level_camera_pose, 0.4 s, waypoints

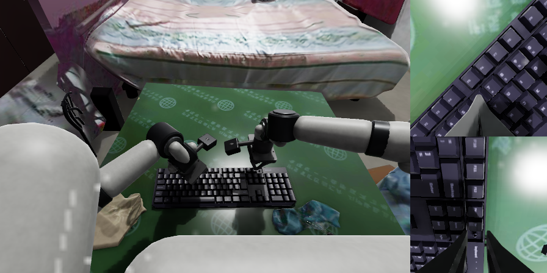R 173 534 392, 0 100 0, -2 0 100, 19. L -25 545 362, 23 94 27, 72 2 -70, 0. Base. Camera 582, 1 72 70, 100 -1 0
R543634348500600500498500600019 L494636340523594527572502430000 B500500500

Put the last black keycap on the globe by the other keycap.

R543634348501600500499500600019 L493639339522594525571502430000
